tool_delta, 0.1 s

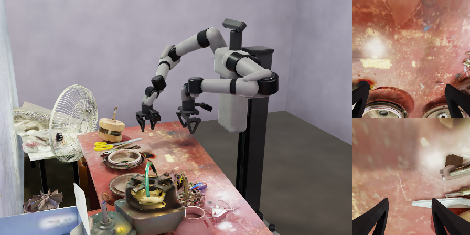R -147 739 1858, -1 100 0, -85 -1 -53, 51. L 54 644 1623, 1 100 -2, 35 -3 -94, 89. Camera 821, 0 34 94, 100 0 0

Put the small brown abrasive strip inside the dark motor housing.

R507510503501500498501
